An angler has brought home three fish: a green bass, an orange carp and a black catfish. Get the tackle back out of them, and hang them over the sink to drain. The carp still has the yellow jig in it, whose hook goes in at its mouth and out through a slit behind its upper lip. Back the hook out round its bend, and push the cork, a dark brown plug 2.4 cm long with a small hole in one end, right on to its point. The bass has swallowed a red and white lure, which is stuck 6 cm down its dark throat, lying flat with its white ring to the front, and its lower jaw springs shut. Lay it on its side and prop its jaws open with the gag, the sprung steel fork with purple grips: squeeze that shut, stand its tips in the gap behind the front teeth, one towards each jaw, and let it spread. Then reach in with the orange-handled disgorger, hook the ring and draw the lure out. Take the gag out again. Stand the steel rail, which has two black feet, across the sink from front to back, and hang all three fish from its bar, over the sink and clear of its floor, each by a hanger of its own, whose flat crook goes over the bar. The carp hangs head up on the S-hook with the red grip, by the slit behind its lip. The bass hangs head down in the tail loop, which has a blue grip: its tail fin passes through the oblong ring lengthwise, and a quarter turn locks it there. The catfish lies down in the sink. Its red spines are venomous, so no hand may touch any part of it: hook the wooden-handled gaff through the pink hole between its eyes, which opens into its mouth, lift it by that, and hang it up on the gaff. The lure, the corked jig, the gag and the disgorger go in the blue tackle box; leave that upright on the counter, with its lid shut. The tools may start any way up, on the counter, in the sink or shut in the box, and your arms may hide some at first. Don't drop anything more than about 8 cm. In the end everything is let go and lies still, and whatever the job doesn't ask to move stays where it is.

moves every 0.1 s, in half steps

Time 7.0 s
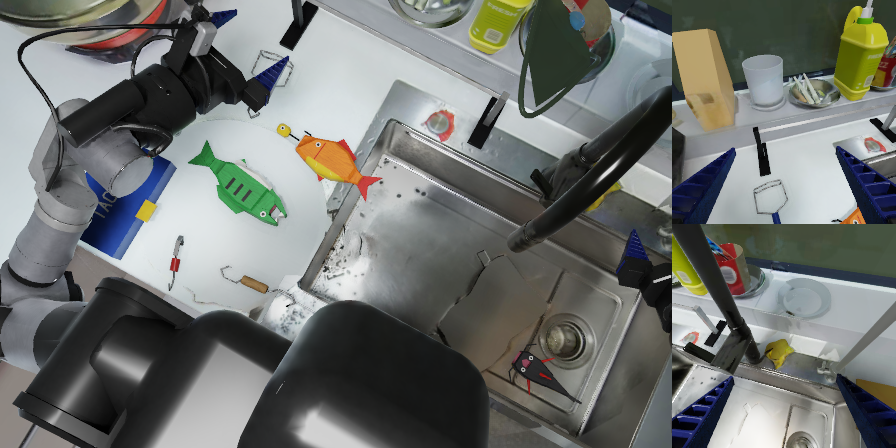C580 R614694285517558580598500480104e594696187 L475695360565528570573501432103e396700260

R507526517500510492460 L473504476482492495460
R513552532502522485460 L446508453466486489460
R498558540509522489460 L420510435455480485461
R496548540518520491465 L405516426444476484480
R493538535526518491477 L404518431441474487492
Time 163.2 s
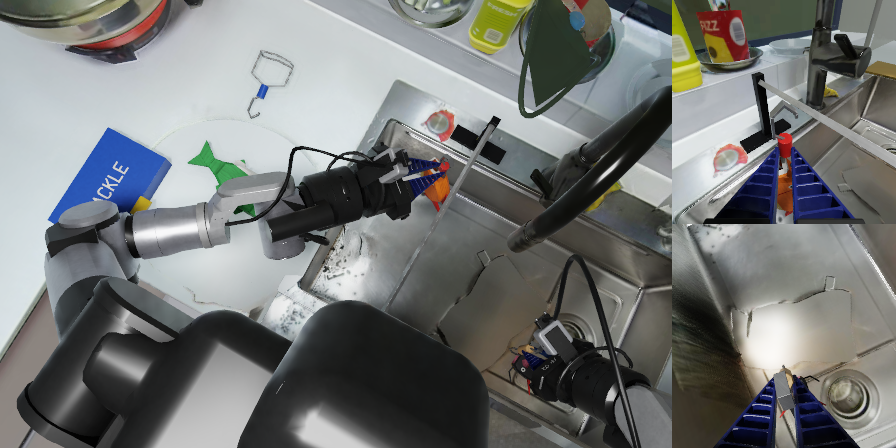C580 R586768247464587534579508561017e609654181 L546733321592521532533500406014e418707282

L513502494496502507490
L520496490
L523498485
L523500485
L521502486
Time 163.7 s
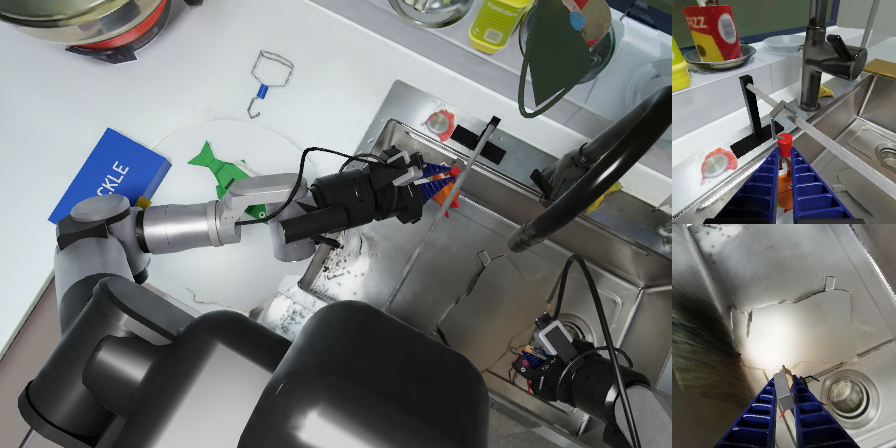C580 R586768247464587534579508561017e609654181 L551733318592525531532500405014e421707284

L512502492
L509506494
L511510495
L511512493
L507506494
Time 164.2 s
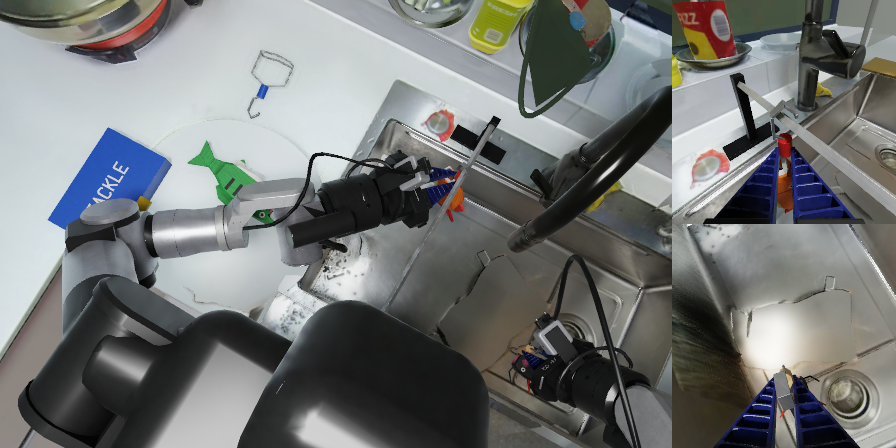C580 R586768247464587534579508561017e609654181 L553734317592525531532500405014e424709283

L503506497
L501510498
L501512498
L501512498
L501508498500502500515
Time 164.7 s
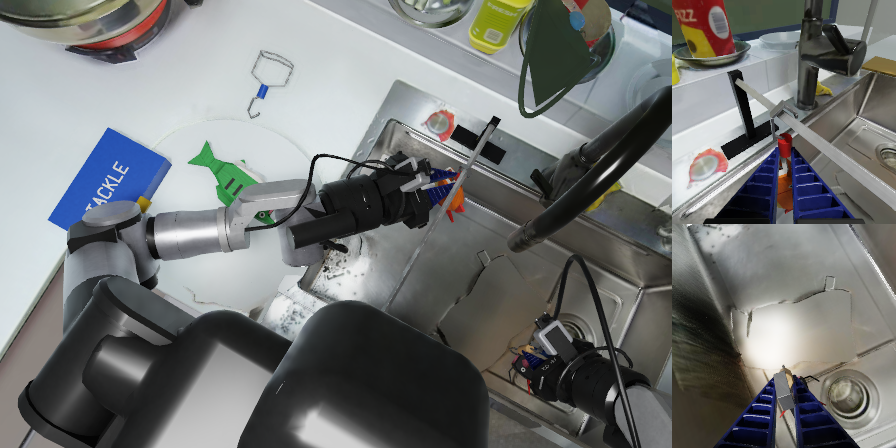C580 R586768247464587534579508561017e609654181 L553736317592524531532500405015e424710282

L501506496500502500515
L499504498501500502511
L499504498
L501504498
L501504498
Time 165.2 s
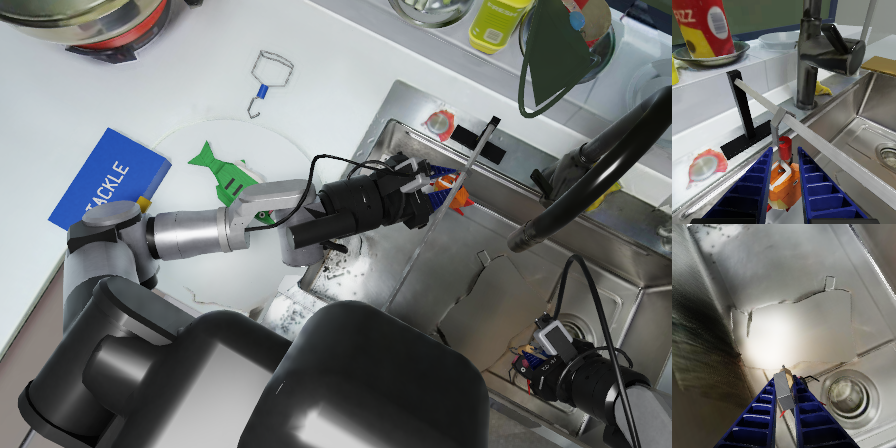C580 R586768247464587534579508561017e609654181 L553736317592525531532500405027e423708283

L499504498
L499504498
L499504498
L499504498
L499504498
L499504498
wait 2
L470486504498500501500
L440470508
L424454531476496496500
L421448546455492494500
L425446560449488495500
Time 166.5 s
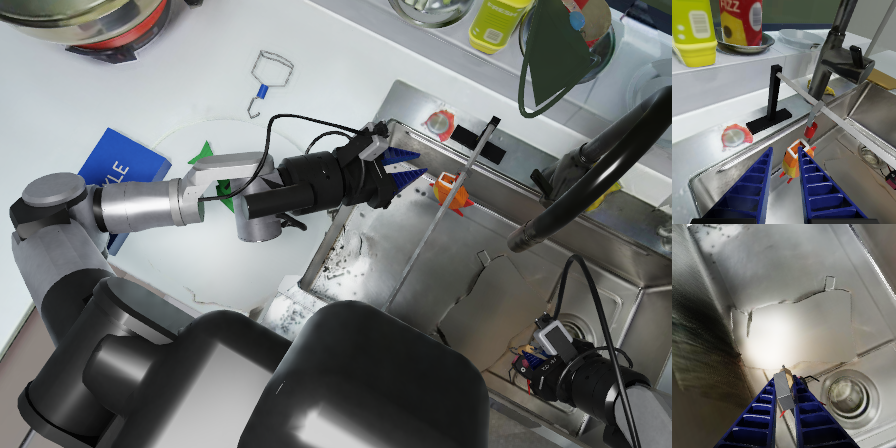C580 R586768247464587534579508561017e609654181 L536729323591531528536476410027e409693290

L432452554441486495500
L435456557441482497500
L434462555442480499500
L436470555445474503500
L439474556448468506500
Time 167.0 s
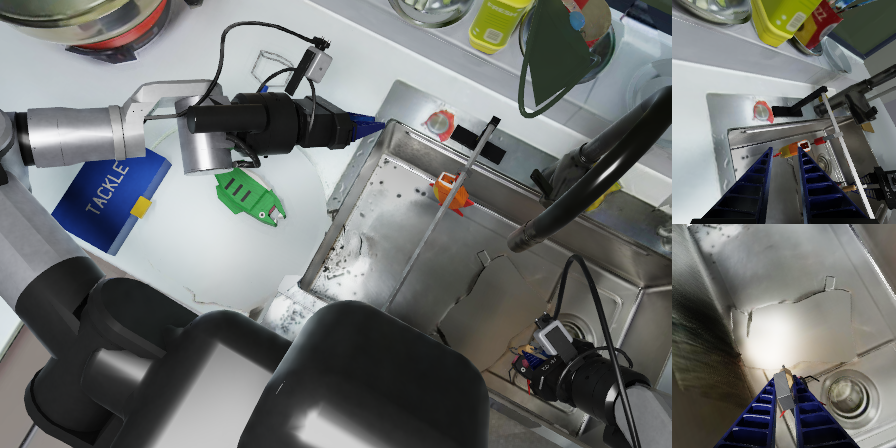C580 R586768247464587534579508561017e609654181 L518720337586545525551433447027e400662300

L447478548452462505500
L449484547454456504500
L456492537457452501500
L459498534463448502500
L464504526466446499500
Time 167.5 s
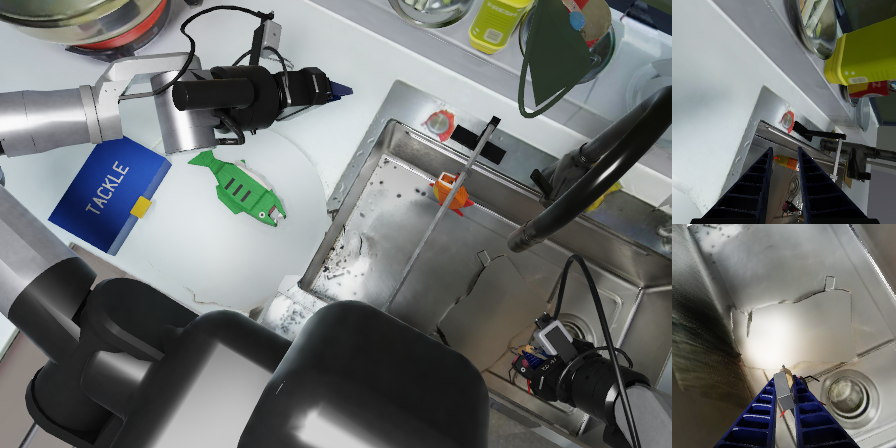C580 R586768247464587534579508561017e609654181 L506719347572560536564423499027e397653299

L467506524470444496500
L471512516471442493500
L473512516475442490500
L474516511476442488500
L472518510478442487500
